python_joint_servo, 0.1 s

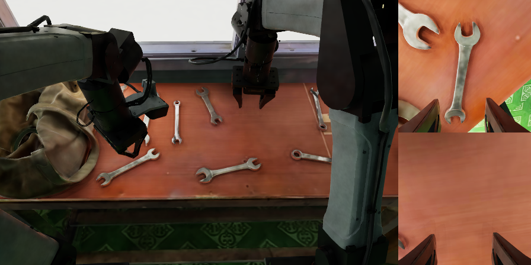R joints 13 122 95 -64 2 21, 390 -143 46, -1 -4 -100, -13 -99 4, 47. L joints -19 88 59 -59 3 30, 247 137 75, 2 -6 -100, -75 -66 2, 39. Camera -84 11 554, 60 -4 -80, -4 -100 2
right.servo_j([0.233, 2.121, 1.661, -1.125, 0.036, 0.364])
right.gripper.move(0.047)
left.servo_j([-0.332, 1.529, 1.034, -1.030, 0.051, 0.522])
left.gripper.move(0.039)

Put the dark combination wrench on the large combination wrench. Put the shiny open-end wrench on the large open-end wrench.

right.servo_j([0.131, 2.073, 1.652, -1.130, 0.013, 0.246])
right.gripper.move(0.048)
left.servo_j([-0.361, 1.579, 1.039, -1.023, 0.017, 0.611])
left.gripper.move(0.038)
